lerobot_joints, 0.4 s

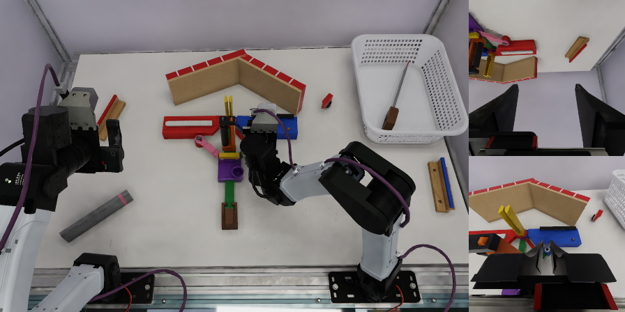R joints 48 108 46 46 50 12, 387 -55 91, 99 -4 -16, -4 -100 0, 15. L joints -6 49 65 -56 -1 -1, 227 284 252, 76 -7 -64, 9 100 0, 83. Camera -177 -14 929, 50 3 -87, 0 -100 -3
{"right_j1.pos": 48.3, "right_j2.pos": 107.5, "right_j3.pos": 46.2, "right_j4.pos": 46.1, "right_j5.pos": 49.7, "right_j6.pos": 12.0, "right_grip.pos": 17, "left_j1.pos": -6.3, "left_j2.pos": 49.5, "left_j3.pos": 65.5, "left_j4.pos": -56.4, "left_j5.pos": -1.0, "left_j6.pos": -0.6, "left_grip.pos": 94}

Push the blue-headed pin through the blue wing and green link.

{"right_j1.pos": 48.4, "right_j2.pos": 107.0, "right_j3.pos": 46.0, "right_j4.pos": 45.3, "right_j5.pos": 49.8, "right_j6.pos": 12.1, "right_grip.pos": 0, "left_j1.pos": -6.3, "left_j2.pos": 49.5, "left_j3.pos": 65.5, "left_j4.pos": -56.4, "left_j5.pos": -1.0, "left_j6.pos": -0.6, "left_grip.pos": 94}
